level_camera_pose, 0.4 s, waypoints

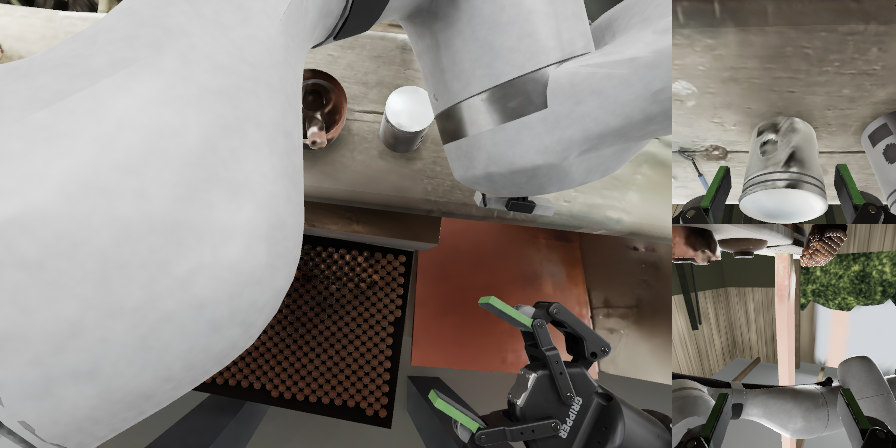R 102 305 -52, -84 0 54, -54 0 -84, 91. L 211 442 228, 5 94 33, -99 1 12, 91. Camera 800, -2 98 19, 100 2 0
R525576237416500554446500416091 L553611307505594533401501512091

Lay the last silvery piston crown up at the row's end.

L552601304504594533401500512091
